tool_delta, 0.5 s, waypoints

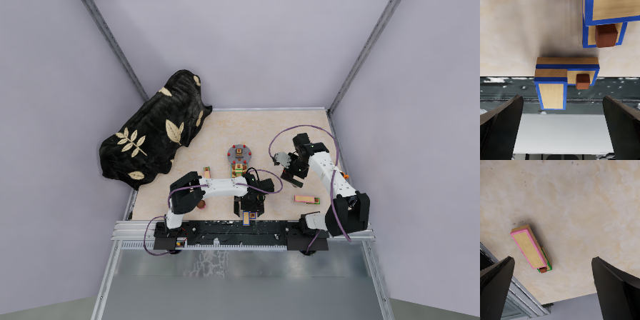R 248 847 366, -18 98 7, 38 0 92, 83. L 20 932 217, -1 100 -8, 100 1 -1, 83. Camera 979, -2 88 48, 100 2 0

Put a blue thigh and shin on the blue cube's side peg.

R500500500500500500501 L502501531501499501501
